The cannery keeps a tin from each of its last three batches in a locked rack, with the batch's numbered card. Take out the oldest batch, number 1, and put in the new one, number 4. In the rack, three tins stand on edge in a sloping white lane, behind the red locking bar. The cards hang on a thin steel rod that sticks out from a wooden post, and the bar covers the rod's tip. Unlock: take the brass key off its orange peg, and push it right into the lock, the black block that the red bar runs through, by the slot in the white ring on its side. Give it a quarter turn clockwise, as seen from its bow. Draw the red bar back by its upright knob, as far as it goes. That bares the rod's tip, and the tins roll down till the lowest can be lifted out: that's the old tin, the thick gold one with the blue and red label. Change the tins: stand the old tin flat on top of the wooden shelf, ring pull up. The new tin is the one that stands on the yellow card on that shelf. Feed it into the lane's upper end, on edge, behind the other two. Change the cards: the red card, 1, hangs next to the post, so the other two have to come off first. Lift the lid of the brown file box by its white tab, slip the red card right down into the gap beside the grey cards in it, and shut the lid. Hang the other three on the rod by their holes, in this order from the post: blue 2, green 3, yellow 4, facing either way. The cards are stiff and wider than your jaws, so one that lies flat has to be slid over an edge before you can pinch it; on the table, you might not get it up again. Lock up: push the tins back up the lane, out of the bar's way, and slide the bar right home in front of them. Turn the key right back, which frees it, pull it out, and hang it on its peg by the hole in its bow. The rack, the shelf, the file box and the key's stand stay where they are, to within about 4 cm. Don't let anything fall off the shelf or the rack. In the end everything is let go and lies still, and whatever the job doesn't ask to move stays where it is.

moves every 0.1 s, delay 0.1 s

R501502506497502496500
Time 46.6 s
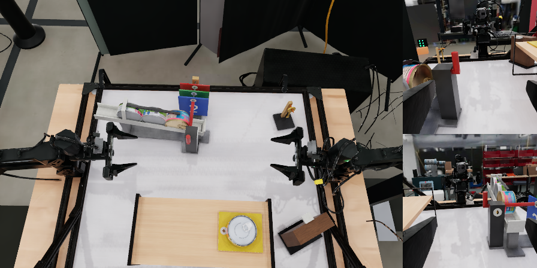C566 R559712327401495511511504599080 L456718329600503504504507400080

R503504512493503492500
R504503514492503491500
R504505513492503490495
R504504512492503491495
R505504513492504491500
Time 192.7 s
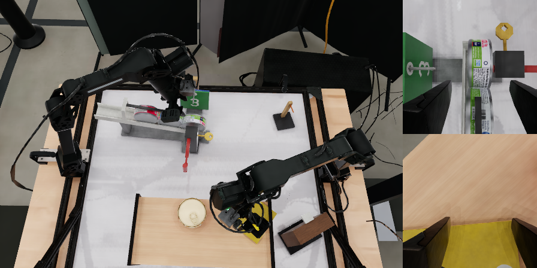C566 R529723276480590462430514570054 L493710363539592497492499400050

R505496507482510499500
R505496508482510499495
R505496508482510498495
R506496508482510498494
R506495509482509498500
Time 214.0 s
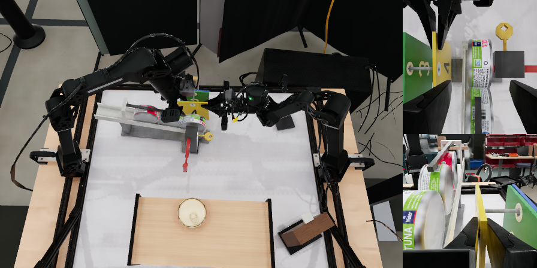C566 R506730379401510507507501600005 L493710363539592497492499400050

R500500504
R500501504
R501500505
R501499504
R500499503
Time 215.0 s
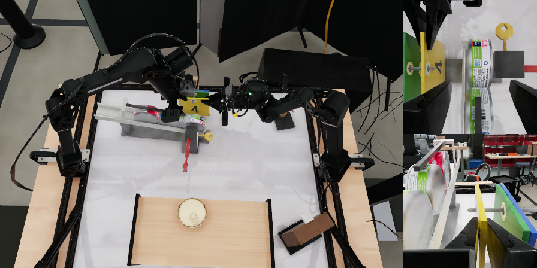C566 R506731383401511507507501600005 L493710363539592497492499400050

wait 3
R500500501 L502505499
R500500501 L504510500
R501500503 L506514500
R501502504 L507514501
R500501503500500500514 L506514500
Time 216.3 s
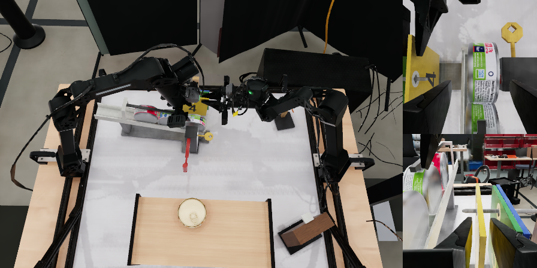C566 R507731384401509507507501600015 L496720363539592497492500400050

R516501499
R515500498
R515501498
R515500499
R514501499
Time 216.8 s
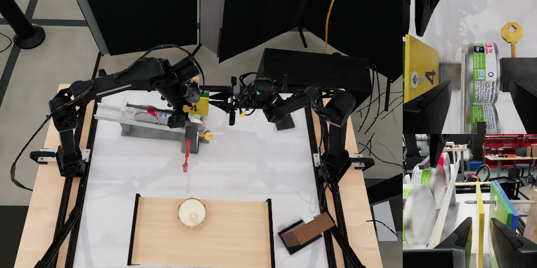C566 R514730383401509507507501600015 L497720363538592496492499400050

R510500493500500498500
R506499488500500496500
R504499485500500496500
R504499487499500497500
R502498487499500497500
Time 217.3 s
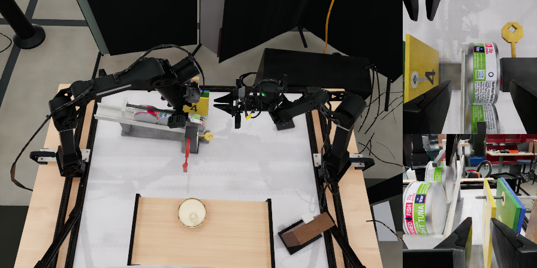C566 R517729379401513507507501600015 L497720363538592497492500400050

R498498486499500497500
R497499486499500496500
R497500487500501496500
R497499486500500497500
R496499486499500497500
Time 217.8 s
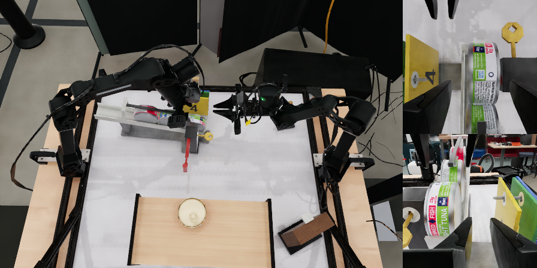C566 R516728372402519506507501600015 L497720363538592497492500400050

R496499487499501497500
R497499486499501497500
R497498487500500497506
R496498486500500496506
R496498486499500496500
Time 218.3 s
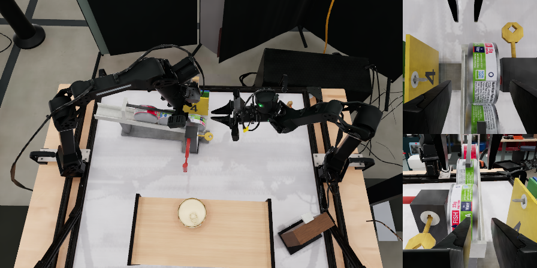C566 R514727365403523506507501600018 L497720363538592497492500400050

R496499487499500497500
R496499488499501497500
R496498487500500497500
R496498486500500497500
R497498487500501497500
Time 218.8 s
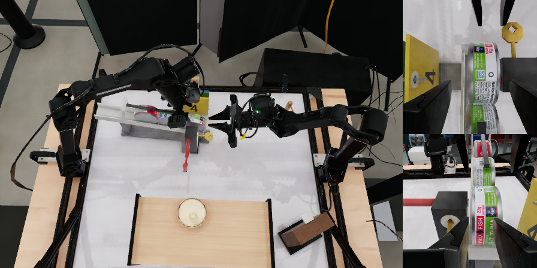C566 R512726358404529506507501600020 L497720363538592497492500400050

R496498487499501496500
R496498487499500496500
R496498487499500497500
R497499487500500497500
R496498487500500497505
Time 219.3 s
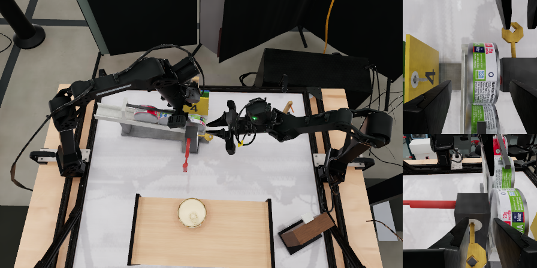C566 R510725351406534506506501600020 L497720363538592497492500400050

R496498487499500497505
R496498486499501497500
R496498487500501497500
R496498487500500497500
R496498487499500497500
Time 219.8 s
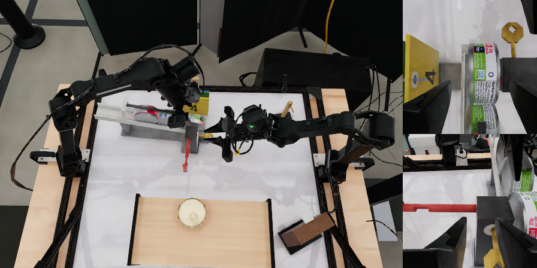C566 R508723345408539506507500600025 L497720363538592497492500400050

R496498486499500496500
R497498486499500496500
R497499487500500497500
R496499487500500497500
R496497487499501497500
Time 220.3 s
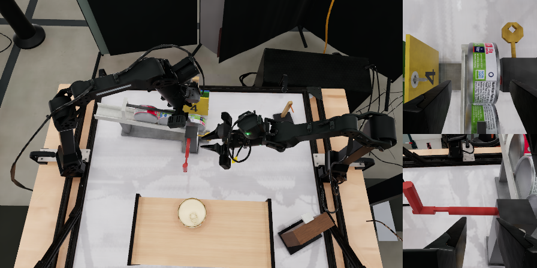C566 R506722338410544505506501600025 L497720363538592497492500400050

R496498487499501497500
R496499487500500496505
R496499487500500496505
R496498487499500497500
R496499487499500497500
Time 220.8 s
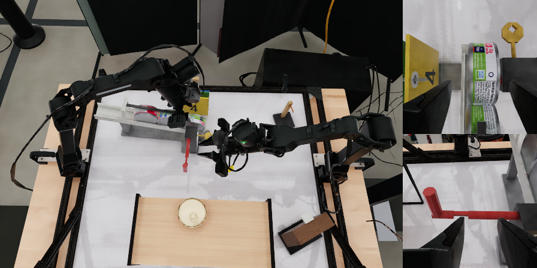C566 R504721331413549505507500600029 L497720363538592497492500400050

R498499493
R499500493
R498500492500500498500
R497499490500500497500
R498500492500500497500
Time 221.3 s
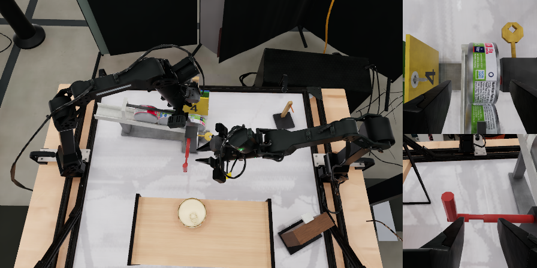C566 R503720326415552505506501600029 L497720363538592497492500400050

R498500493
R498500493499501498500
R499500495
R499500495
R499501496500500498500
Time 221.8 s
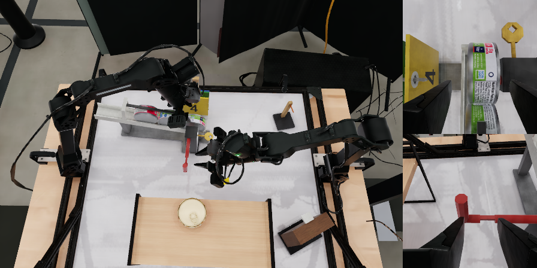C566 R502719323416555505507501600029 L497720363538592497492500400050

R499500495
R499500496
R498500496
R498500496500500499500
R499499495
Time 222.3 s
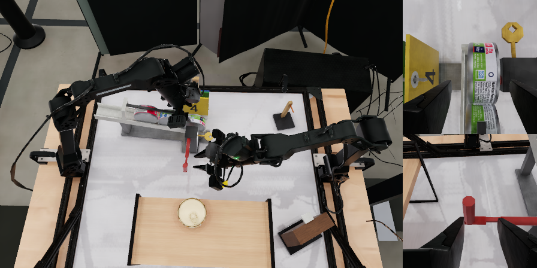C566 R501719320417556505507501600029 L497720363538592497492500400050

R499500496500500498500
R499500495
R499500496
R499500496500500498500
R499500497
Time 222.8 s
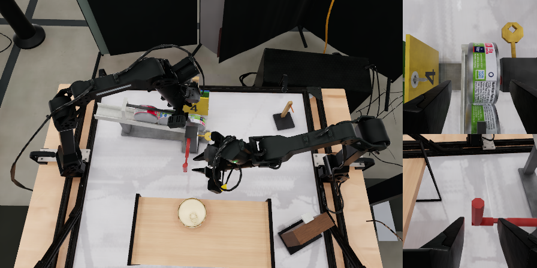C566 R500719318418557505507500600029 L497720363538592497492500400050

R500501498
hold
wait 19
R495504500 L502505500
R490506502 L505510499
R487508502 L507514499
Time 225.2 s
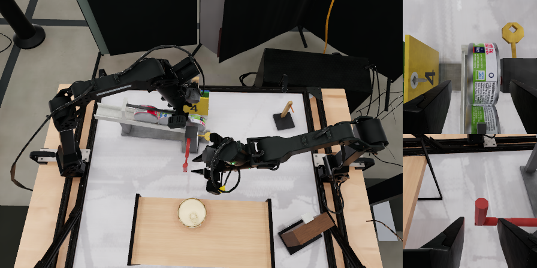C566 R499720317419559505507500600029 L497721363539592497492500400050

R487507501 L506514499
R488506501 L505512499
R488506501 L504510499
R490506500 L503506499
R491505501 L501502500
